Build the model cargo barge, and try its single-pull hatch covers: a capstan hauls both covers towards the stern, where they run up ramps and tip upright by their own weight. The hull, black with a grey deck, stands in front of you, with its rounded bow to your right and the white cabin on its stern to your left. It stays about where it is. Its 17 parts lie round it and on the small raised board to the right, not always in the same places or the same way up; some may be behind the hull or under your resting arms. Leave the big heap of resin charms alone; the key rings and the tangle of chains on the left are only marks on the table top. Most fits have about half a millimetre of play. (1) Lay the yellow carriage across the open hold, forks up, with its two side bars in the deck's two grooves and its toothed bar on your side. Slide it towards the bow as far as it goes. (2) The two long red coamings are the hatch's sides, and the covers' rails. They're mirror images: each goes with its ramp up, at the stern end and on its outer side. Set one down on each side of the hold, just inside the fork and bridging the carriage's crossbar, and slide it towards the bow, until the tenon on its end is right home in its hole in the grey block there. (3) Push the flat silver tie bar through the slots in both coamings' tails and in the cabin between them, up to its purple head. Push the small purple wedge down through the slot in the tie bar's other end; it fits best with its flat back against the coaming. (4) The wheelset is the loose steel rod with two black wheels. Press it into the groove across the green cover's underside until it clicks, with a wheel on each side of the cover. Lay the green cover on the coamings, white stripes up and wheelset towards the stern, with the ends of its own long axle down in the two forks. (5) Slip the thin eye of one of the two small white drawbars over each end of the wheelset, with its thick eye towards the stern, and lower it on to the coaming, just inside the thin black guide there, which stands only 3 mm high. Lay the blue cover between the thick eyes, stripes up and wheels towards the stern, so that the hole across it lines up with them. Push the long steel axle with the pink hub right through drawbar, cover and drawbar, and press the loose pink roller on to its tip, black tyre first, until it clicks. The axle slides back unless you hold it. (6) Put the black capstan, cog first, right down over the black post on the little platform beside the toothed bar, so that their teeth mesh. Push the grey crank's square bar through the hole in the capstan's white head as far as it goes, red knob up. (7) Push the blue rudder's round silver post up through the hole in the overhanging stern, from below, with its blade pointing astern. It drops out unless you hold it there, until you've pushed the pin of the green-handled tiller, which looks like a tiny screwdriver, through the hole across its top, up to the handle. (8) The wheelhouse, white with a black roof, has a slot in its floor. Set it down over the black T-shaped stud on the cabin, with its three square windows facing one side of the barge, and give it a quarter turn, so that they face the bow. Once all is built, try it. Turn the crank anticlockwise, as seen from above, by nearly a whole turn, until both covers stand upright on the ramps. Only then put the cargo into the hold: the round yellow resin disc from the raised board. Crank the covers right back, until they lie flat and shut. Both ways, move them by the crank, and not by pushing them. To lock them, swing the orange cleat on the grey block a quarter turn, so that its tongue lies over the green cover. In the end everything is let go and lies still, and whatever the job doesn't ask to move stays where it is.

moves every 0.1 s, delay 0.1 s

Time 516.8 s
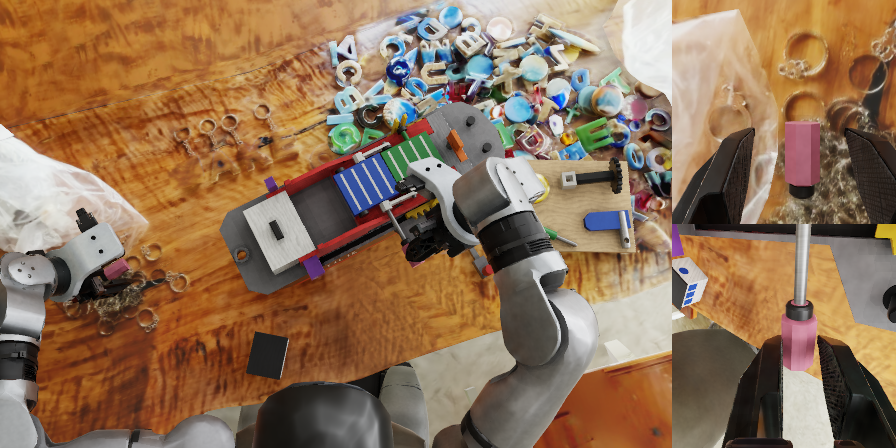C576 R527689284454586477575551541018e551636259 L427709285537589525554501416049e423655231

L500501499500500500460
L500501499500500500460
L500500500500500500466
L500500500500500500483
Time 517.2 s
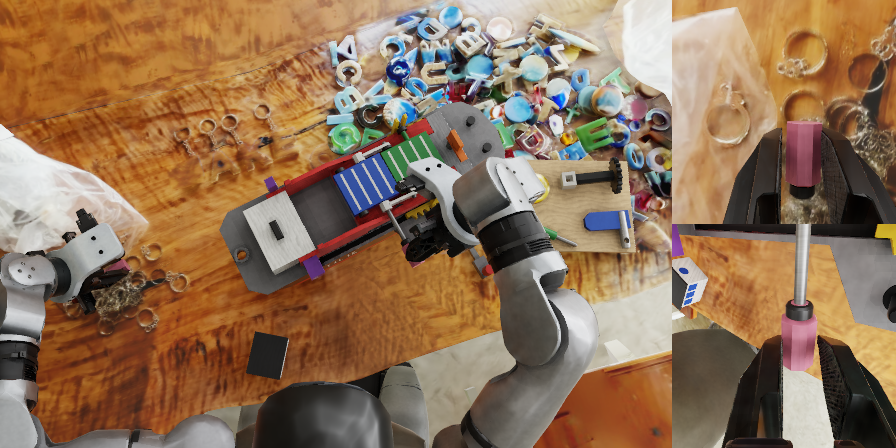C576 R527689284454586477575551541018e551636259 L427709285537589525554501416018e423655231

L500500500500500500484
L500500500500500500484
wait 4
L500496500
L500492500
L500482503501499500490
L502474506
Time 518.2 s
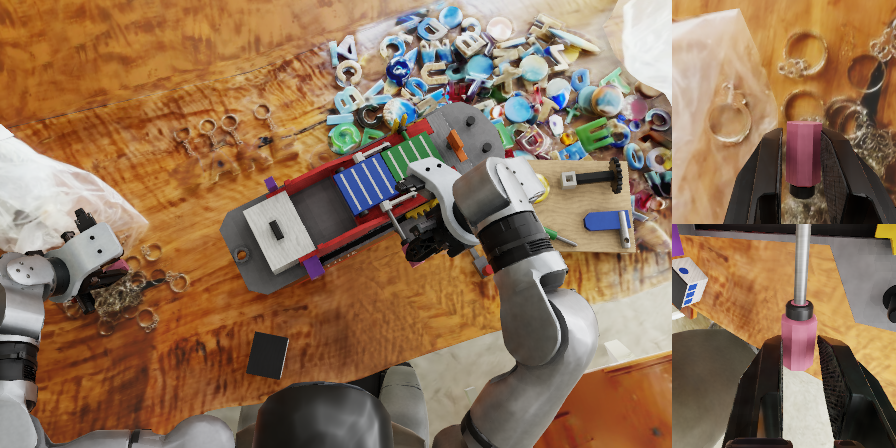C576 R527689284454586477575551541018e551636259 L427707285538589525555501416018e423654231

L507467518504497501490
L513464527506495501490
L519462539508492501490
L523462545509490501490
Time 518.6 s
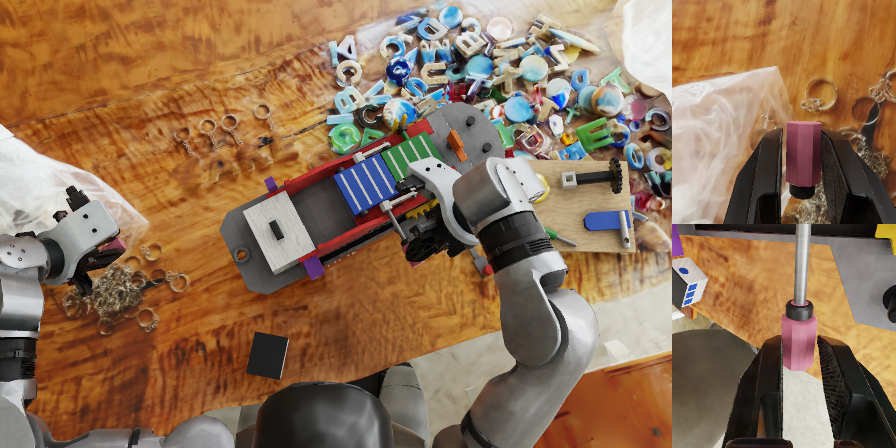C576 R527689284454586477575551541018e551636259 L431696294536587533559506419018e424654235

L526462549510487501490
L525462550511484500490
L523468543509484499490
L518474536507484499490
